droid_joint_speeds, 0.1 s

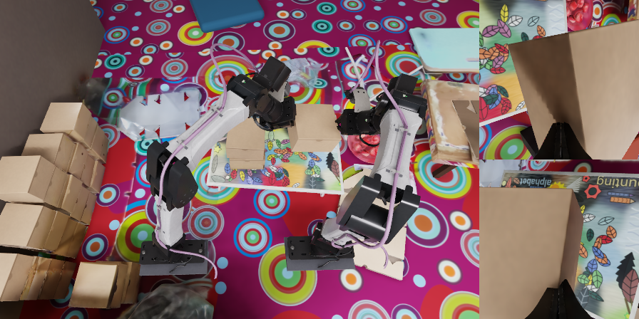R joints -27 83 81 -71 -35 -26, 311 -277 252, 47 41 -78, 18 -91 -37, 0. L joints -43 111 113 -59 20 -43, 313 -140 263, 13 -60 -79, -15 -80 58, 0. Camera -138 8 919, 46 0 -89, -3 -100 -2

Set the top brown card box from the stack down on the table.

[-0.41, 0.26, 0.13, -0.16, -0.08, -0.48, 1.00, -0.22, 0.34, 0.39, 0.04, -0.14, -0.14, 1.00]
